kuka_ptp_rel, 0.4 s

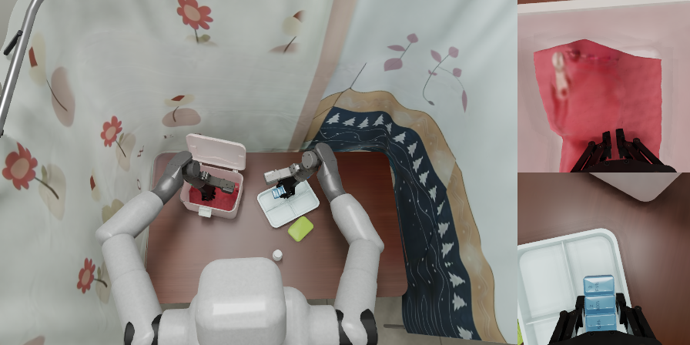R joints 52 23 -55 -49 -13 -2 78, 486 -126 63, -11 41 -91, 96 28 1, 37. L joints -69 28 96 -57 -15 10 -63, 482 142 32, -7 -26 -96, -97 24 1, 7. Camera 30 -14 1355, 38 -2 -92, -3 -100 1

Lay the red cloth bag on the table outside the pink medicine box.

R: PTP_REL {A1 0.77, A2 -2.54, A3 -3.96, A4 7.54, A5 2.42, A6 -3.63, A7 -3.73}
R: GRIP(26.2)
L: PTP_REL {A1 -10.26, A2 8.14, A3 -2.19, A4 -15.25, A5 -1.92, A6 8.89, A7 -8.39}
L: GRIP(0.0)
